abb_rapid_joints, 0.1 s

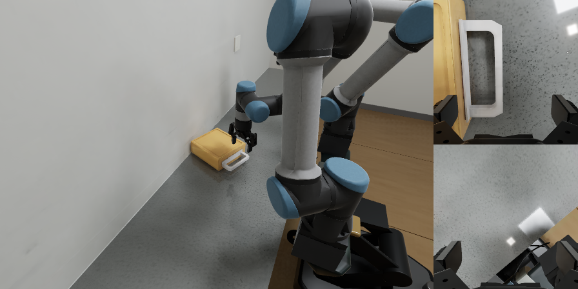R joints -205 -117 117 -89 -90 17, 323 -333 422, -1 1 -100, -67 -74 0, 85. L joints -230 -73 128 -145 -90 60, 391 70 143, 0 0 -100, -94 34 0, 85. Camera 104 918 798, 35 -73 -59, -90 -44 0
T_ROB_R: MoveAbsJ [-204.8,-117.4,117.2,-88.9,-89.7,17.1], vmax, fine, tool0;
T_ROB_R: g_MoveTo 85.0;
T_ROB_L: MoveAbsJ [-230.2,-72.8,127.7,-144.5,-90.0,59.7], vmax, fine, tool0;
T_ROB_L: g_MoveTo 84.9;

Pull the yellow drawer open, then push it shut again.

T_ROB_L: MoveAbsJ [-230.3,-70.7,127.8,-147.1,-90.1,59.6], vmax, fine, tool0;
T_ROB_L: g_MoveTo 45.0;
